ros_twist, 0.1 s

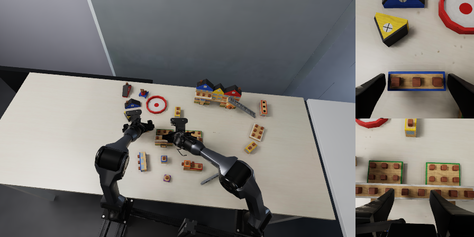R 344 60 103, 49 5 -87, 4 -100 -3, 59. L 404 284 48, 48 15 -86, 29 -96 0, 97. Camera -120 43 1056, 51 3 -86, 10 -99 3

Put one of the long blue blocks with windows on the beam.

right_twist: {linear: {x: 0.004, y: 0.006, z: 0.003}, angular: {x: 0.00, y: 0.00, z: 0.00}}
right_gripper: {position: 0.059}
left_twist: {linear: {x: 0.000, y: 0.000, z: 0.000}, angular: {x: 0.00, y: 0.00, z: 0.00}}
left_gripper: {position: 0.097}
